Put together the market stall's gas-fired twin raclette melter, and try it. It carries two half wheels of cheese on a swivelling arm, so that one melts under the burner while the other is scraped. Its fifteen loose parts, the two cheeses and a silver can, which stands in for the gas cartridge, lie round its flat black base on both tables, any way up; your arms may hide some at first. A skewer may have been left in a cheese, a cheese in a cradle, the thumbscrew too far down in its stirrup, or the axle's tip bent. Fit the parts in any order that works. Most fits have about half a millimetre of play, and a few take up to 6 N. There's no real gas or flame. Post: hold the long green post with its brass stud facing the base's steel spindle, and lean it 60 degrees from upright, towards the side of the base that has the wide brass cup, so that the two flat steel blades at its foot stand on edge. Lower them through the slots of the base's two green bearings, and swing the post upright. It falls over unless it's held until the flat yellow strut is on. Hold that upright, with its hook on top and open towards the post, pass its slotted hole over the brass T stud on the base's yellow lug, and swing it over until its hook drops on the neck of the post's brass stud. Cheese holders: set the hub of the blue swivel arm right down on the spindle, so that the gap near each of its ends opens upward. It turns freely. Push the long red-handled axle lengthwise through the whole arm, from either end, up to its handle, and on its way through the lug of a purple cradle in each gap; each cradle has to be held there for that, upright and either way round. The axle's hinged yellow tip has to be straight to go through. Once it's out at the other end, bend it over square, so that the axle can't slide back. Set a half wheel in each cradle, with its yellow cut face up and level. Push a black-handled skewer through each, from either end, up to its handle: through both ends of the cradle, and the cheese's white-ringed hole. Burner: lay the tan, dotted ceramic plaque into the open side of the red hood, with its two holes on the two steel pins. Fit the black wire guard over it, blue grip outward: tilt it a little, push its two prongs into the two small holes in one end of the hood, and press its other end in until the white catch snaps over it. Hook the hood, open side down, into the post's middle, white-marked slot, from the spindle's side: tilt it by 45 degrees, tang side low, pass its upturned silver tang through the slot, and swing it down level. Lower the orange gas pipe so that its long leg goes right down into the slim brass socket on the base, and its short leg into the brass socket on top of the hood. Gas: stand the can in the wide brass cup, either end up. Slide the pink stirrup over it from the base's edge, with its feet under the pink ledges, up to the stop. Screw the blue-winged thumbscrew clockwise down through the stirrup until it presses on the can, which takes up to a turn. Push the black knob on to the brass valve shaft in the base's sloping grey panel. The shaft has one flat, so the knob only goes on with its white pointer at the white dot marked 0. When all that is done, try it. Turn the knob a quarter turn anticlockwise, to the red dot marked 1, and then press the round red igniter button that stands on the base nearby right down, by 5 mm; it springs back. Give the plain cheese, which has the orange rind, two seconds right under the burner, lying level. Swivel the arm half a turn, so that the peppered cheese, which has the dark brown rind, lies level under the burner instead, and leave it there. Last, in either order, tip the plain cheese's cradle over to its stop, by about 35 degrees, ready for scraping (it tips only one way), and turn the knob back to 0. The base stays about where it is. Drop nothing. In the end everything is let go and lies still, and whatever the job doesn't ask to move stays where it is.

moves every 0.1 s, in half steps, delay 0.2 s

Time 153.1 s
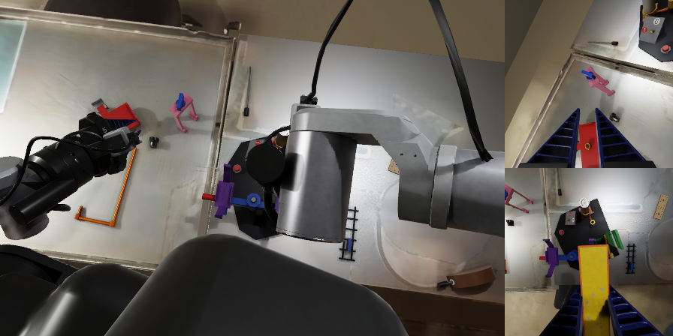C576 R518663285502597526599500490030e570564250 L437692322547560565537553424023e366610238

hold
R500514500
R500526500
R501558497
R501582497e505574534
R502606493e505596539
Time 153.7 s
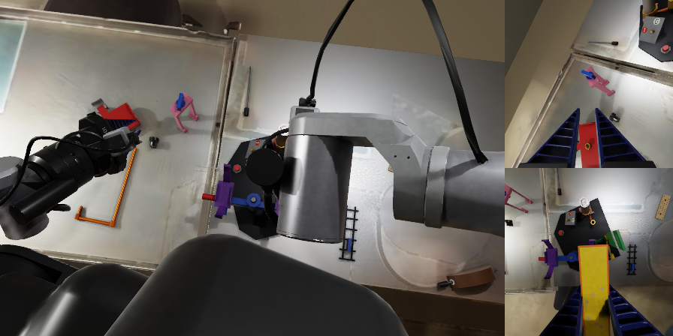C576 R517667286502596526599501490030e570567252 L437692322547560565537553424023e366610238

R497620492
R500612494
R504600494
R502578499
